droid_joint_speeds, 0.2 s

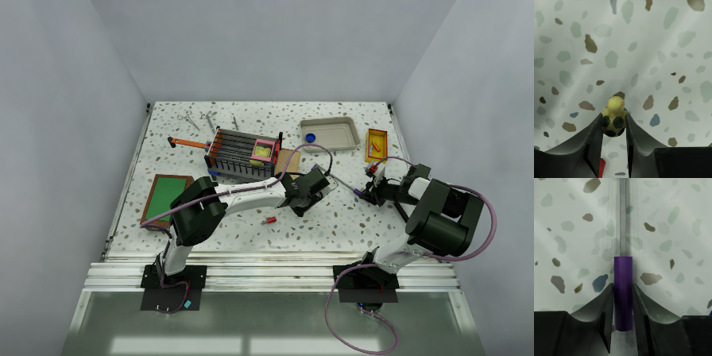R joints -30 94 43 -27 -50 -75, 289 -350 19, 49 59 -64, 76 -64 0, 18. L joints -63 119 89 -32 -4 -5, 223 -111 47, 28 -37 -88, -83 -55 -3, 20. Camera -113 11 860, 49 0 -87, 0 -100 0

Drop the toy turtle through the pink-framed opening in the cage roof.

[0.00, 0.00, 0.00, 0.00, 0.00, 0.00, 1.00, 0.09, -0.34, 0.23, -0.52, -0.06, -0.10, 1.00]
